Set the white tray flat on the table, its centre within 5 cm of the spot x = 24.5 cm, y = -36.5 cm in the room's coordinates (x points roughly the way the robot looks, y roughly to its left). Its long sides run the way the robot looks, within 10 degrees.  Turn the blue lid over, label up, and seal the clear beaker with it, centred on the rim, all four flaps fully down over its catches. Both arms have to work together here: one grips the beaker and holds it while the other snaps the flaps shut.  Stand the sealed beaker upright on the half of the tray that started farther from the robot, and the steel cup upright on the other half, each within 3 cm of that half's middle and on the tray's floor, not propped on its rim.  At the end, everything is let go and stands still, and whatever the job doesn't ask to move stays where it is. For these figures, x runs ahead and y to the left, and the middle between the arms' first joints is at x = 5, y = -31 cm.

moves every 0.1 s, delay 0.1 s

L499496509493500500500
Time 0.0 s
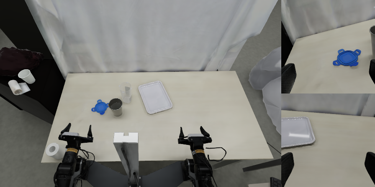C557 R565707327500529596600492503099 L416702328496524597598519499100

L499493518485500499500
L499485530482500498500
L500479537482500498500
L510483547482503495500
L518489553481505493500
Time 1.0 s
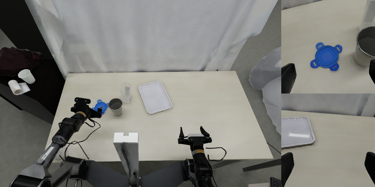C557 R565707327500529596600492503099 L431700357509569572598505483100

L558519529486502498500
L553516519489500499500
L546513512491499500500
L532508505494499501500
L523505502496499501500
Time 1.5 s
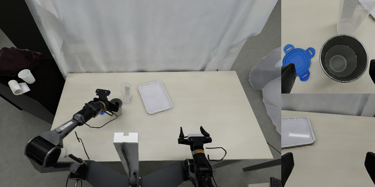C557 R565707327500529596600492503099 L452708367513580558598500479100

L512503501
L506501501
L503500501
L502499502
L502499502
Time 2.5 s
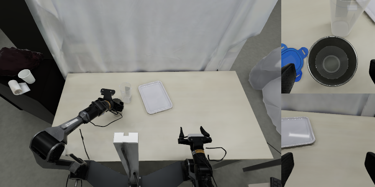C557 R565707327500529596600492503099 L456709367512582556598500480100

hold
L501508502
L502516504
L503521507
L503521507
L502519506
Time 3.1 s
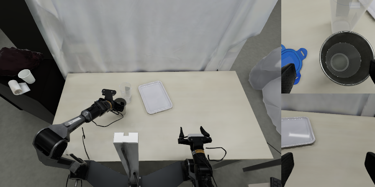C557 R565707327500529596600492503099 L457713369511582556598500480100

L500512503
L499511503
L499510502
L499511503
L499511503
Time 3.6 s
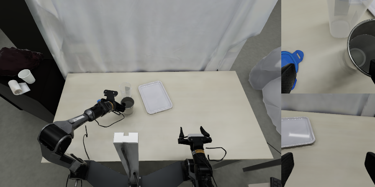C557 R565707327500529596600492503099 L458717371512582556598500480100

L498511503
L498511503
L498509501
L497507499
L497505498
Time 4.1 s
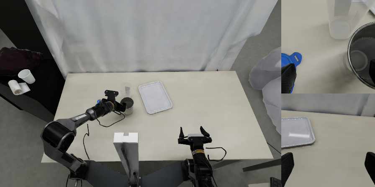C557 R565707327500529596600492503099 L459720372512582557598500480100

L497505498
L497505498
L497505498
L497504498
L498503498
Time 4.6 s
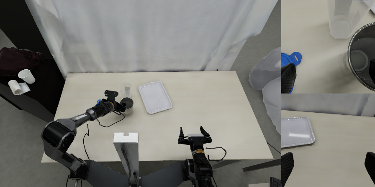C557 R565707327500529596600492503099 L458721372512582557598500480100

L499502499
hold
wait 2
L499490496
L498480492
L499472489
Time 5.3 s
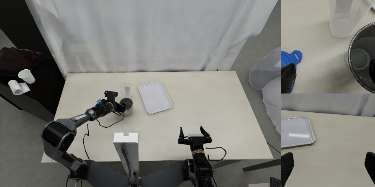C557 R565707327500529596600492503099 L458721371512582556598500480100

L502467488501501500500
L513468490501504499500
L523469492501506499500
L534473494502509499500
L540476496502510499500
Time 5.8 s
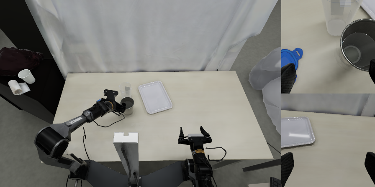C557 R565707327500529596600492503099 L460712367513583555597500477100

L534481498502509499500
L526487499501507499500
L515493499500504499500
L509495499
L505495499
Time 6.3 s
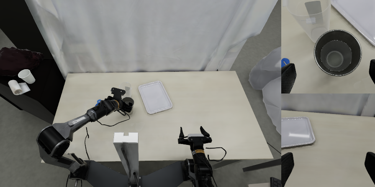C557 R565707327500529596600492503099 L470707367519582555595500468100

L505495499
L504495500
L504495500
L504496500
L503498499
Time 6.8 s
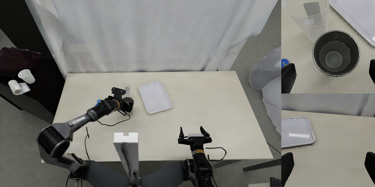C557 R565707327500529596600492503099 L471707367519581555594500467100

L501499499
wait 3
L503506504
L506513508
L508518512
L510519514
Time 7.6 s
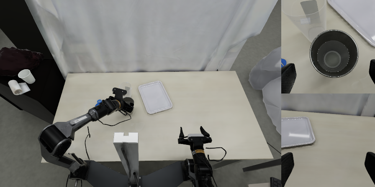C557 R565707327500529596600492503099 L472709367519582554594500467100

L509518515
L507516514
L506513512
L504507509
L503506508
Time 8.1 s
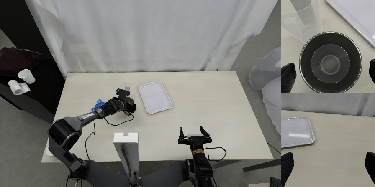C557 R565707327500529596600492503099 L475717371519583553594500466100

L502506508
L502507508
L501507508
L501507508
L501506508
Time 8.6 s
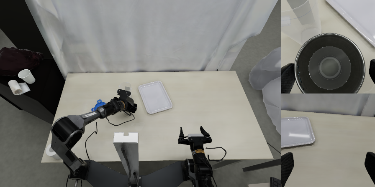C557 R565707327500529596600492503099 L476720372519582553594500466100

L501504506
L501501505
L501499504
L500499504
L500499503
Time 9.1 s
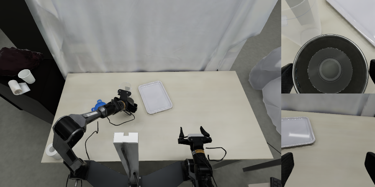C557 R565707327500529596600493503099 L477721373519582554594500466100

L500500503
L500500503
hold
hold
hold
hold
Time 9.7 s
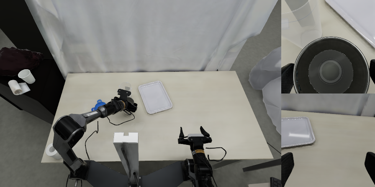C557 R565707327500529596600493503099 L477721374520582554594500466100

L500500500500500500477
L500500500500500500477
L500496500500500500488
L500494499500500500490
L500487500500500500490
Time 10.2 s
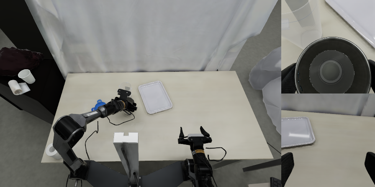C557 R565707327500529596600493503099 L477721374520582554594500466087

L500480500500500500490
L500474500
L500469499
L500473499
L499478499
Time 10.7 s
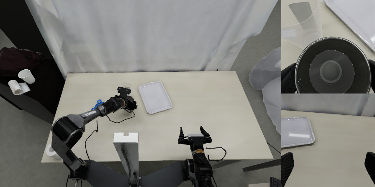C557 R565707327500529596600493503099 L477716374519582553594500467087

L499485499
L500488499
L500490499
L500490499
L500490499
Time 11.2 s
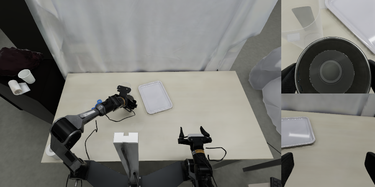C557 R565707327500529596600493503099 L477714374519583553594500466087

L500490499
L500492500
L501495500
L501498500
hold
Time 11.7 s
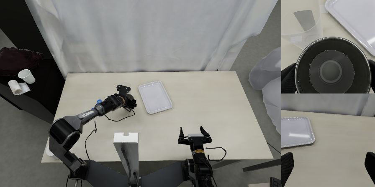C557 R565707327500529596600493503099 L477712374520582554594500466087

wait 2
L518495502
L537491503500502500490
L550489508500504500490
L555492511499505501490
L552495517499506502490
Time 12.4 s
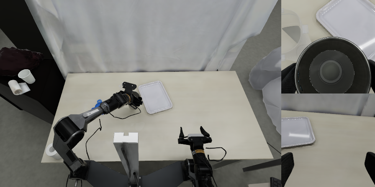C557 R565707327500529596600493503099 L487706377522580555593499464087

L551497520498507502490
L551501522499509502490
L551503522499509502490
L552509520499509502490
L552514519498509502490
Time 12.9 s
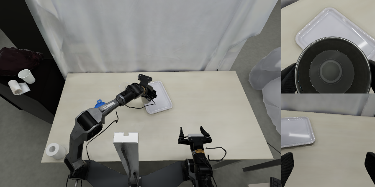C557 R565707327500529596600493503099 L509703387527580553590499456087

L548520514498508502490
L543524509498507502490
L532528504499505502490
L524529501499504502490
L515528499499503501490
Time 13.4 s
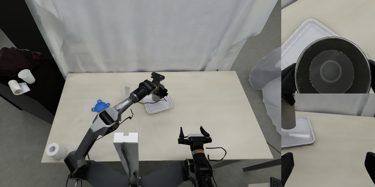C557 R565707327500529596600493503099 L525709393531581550585500448087

L509528499
L506524499
L505523499
L504521499
L503518499
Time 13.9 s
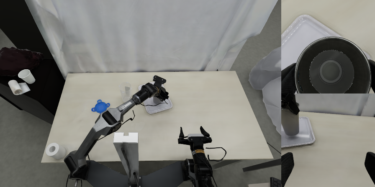C557 R565707327500529596600493503099 L528716393531581549584500446087

L503514500
L502512500
L502510500
L502510499
L502509499
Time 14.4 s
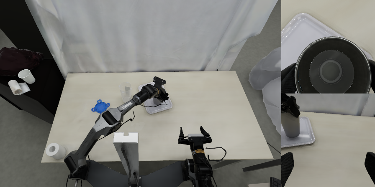C557 R565707327500529596600493503099 L528718393532581549584500446087

L502509499
L501509499
L501506499
L501503499
hold
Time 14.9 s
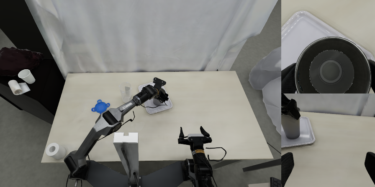C557 R565707327500529596600493503099 L528720393531582549584500446087

hold
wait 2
L500500500500500500514
L500500500500500500512
L499496498500500500509
L497491496
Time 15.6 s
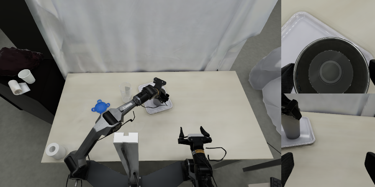C557 R565707327500529596600493503099 L528720393532581549584500446098

L494482491
L491472488
L485466483
L480466479499499501500
L469472474
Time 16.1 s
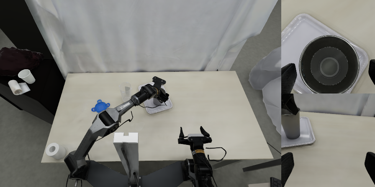C557 R565707327500529596600493503099 L526713389532581549584500446098

L462478470498499502500
L450486466497499502500
L442490465497498502500
L434499470496497502500
L429506476495496502500
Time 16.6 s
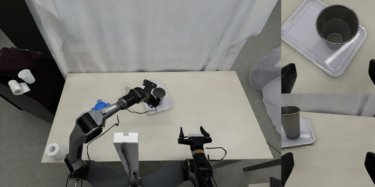C557 R565707327500529596600493503099 L509705375529584546584500446098

L427517485493495503500
L427524490492495504500
L429530498491495505500
L430532503491495505500
L431532509492495504500
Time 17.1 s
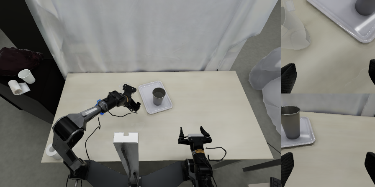C557 R565707327500529596600493503099 L480713370521589539588500452098

L431532512492495503500
L430529514493496503500
L430529514494497503500
L429529511494498503500
L429528509494499502500
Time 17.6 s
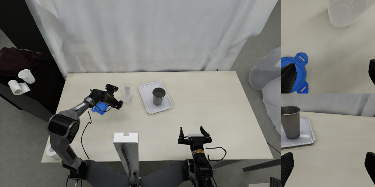C557 R565707327500529596600493503099 L451724377514593533591501458098

L437523505495500501500
L445518502496500501500
L460514498
L471511496
L484509495
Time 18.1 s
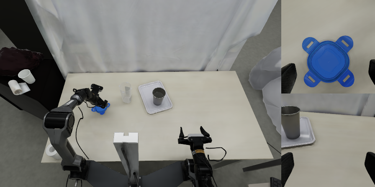C557 R565707327500529596600493503099 L427730380511595531592502460098

L493507495
L498506495
L499506495
L499506495
L499506495
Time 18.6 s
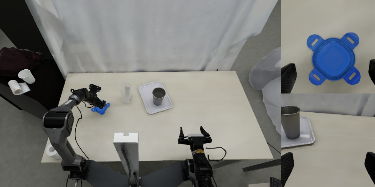C557 R565707327500529596600493503099 L425731380512595530591502459098

L499505495
L499504496
L500502498
hold
hold
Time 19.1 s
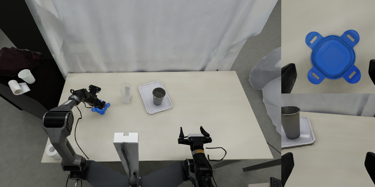C557 R565707327500529596600493503099 L425732379512595529591501459098

hold
hold
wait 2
L501510502499500501500
L503520503498500501500
L502518504
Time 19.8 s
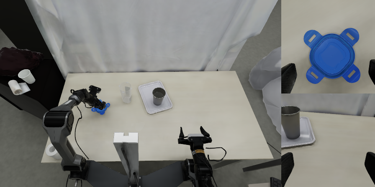C557 R565707327500529596600493503099 L425734378512596527591500459098

L502517506499500502500
L503516506
L503515507500501502500
L502513507
L501510507
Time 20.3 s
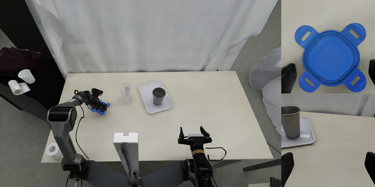C557 R565707327500529596600493503099 L426743378511597522591499459098

L501508507
L501507506
L502507505
L502508504
L502508503
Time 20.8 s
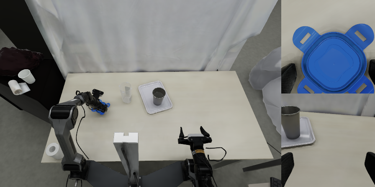C557 R565707327500529596600493503099 L425746379510597523591500460098

L502505502
L502502501
L502501501
L502501501
L502500501
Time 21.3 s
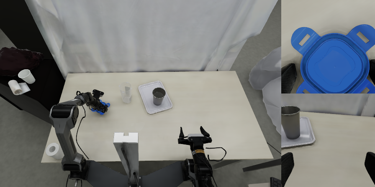C557 R565707327500529596600493503099 L425748380511597523591500459098

hold
hold
hold
hold
hold
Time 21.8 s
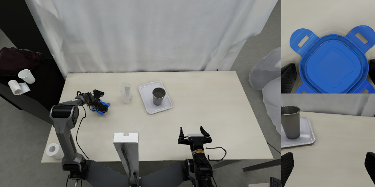C557 R565707327500529596600493503099 L426748380510597524591500459098

L500500500500500500478
L500500500500500500478
L500500500500500500489
L500500500500500500490
L500500500500500500490
L500500500500500500490
L500498500
L500497500
L500491500
L500486500
L500478500
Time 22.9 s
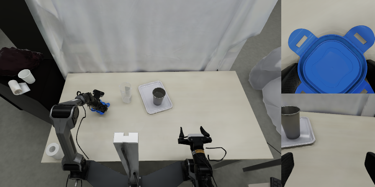C557 R565707327500529596600493503099 L426748380511597524591500459088

L500472501
L500471503
L500472504
L500478504
L500482503
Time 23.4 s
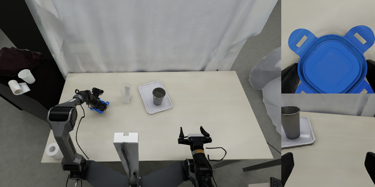C557 R565707327500529596600493503099 L426741379511597522591500459088

L499487503
L499489504
L499490504
L499491504
L499491504
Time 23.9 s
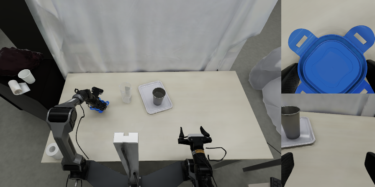C557 R565707327500529596600493503099 L426739379511597522591499459088

L499491504
L499492504
L499495503
L500498501
hold
